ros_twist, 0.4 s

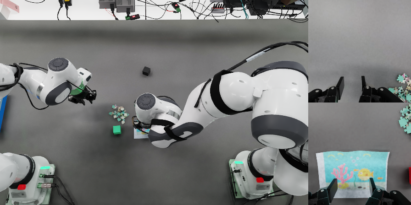R 201 -19 30, 0 0 -100, 1 -100 0, 62. L 338 298 76, 0 0 -100, 21 -98 0, 36. Camera -80 -29 1024, 40 -3 -92, -3 -100 2

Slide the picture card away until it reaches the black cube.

right_twist: {linear: {x: 0.000, y: -0.001, z: -0.020}, angular: {x: 0.00, y: 0.00, z: 0.00}}
right_gripper: {position: 0.062}
left_twist: {linear: {x: 0.000, y: 0.000, z: 0.000}, angular: {x: 0.00, y: 0.00, z: 0.00}}
left_gripper: {position: 0.036}
